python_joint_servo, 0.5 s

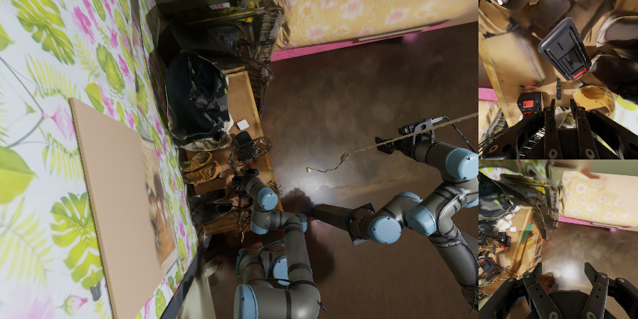R joints -73 -54 -112 -78 82 16, 372 -288 430, 48 -1 -88, -2 -100 0, 88. L joints 62 -92 148 -168 -66 -210, 456 258 91, 47 22 -85, -16 97 16, 35. Camera 390 283 1419, 10 -4 -99, -36 -93 0
right.servo_j([-1.271, -0.939, -1.950, -1.363, 1.440, 0.280])
right.gripper.move(0.088)
left.servo_j([1.076, -1.601, 2.581, -2.939, -1.148, -3.668])
left.gripper.move(0.035)

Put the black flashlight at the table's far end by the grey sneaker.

left.servo_j([1.092, -1.471, 2.590, -3.094, -1.144, -3.648])
left.gripper.move(0.034)
